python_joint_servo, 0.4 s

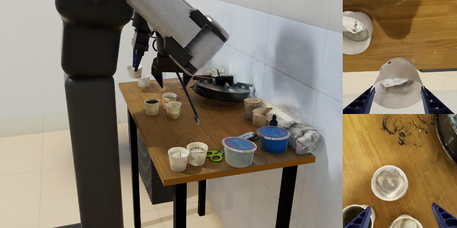R joints -50 -30 68 -126 -36 79 -63, 229 69 96, 17 46 -87, 94 -35 -1, 73. L joints -39 94 -64 -136 76 68 37, 145 314 103, -17 1 -99, -7 -100 0, 57. Camera -120 -1130 512, 25 89 -39, 96 -28 0
right.servo_j([-0.878, -0.520, 1.191, -2.193, -0.632, 1.383, -1.105])
right.gripper.move(0.073)
left.servo_j([-0.673, 1.645, -1.112, -2.375, 1.327, 1.187, 0.638])
left.gripper.move(0.057)

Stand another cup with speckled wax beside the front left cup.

right.servo_j([-0.902, -0.409, 1.225, -2.133, -0.586, 1.414, -1.075])
left.servo_j([-0.634, 1.725, -1.126, -2.328, 1.358, 1.108, 0.779])
left.gripper.move(0.050)
